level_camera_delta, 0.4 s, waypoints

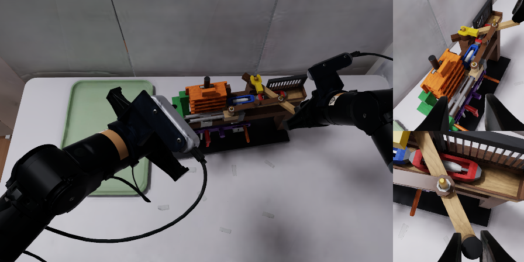R 231 607 326, -21 87 46, 91 -1 42, 13. L -32 458 232, 57 53 63, 64 18 -74, 27. Camera 864, 0 91 41, 100 0 0

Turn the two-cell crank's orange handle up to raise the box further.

R500500500500500500487 L502497503501500498501
